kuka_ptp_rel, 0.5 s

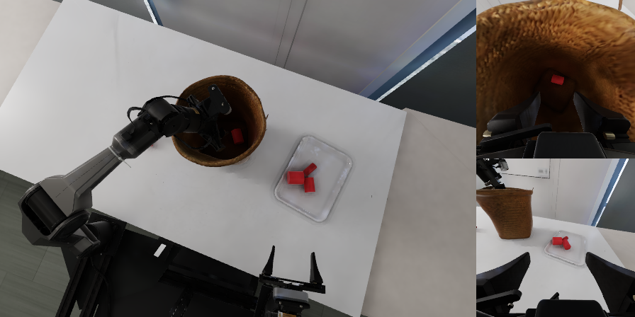R joints 16 1 1 -5 19 1, 180 -259 161, 94 20 -28, 24 -97 9, 100. L joints -26 111 -100 -13 56 15, 435 58 195, 37 -32 -87, -63 -78 2, 62. Camera 243 -74 843, 18 7 -98, 37 -93 0

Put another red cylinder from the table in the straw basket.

L: PTP_REL {A1 4.67, A2 -10.66, A3 2.44, A4 3.41, A5 10.06, A6 -9.89}
L: GRIP(78.1)
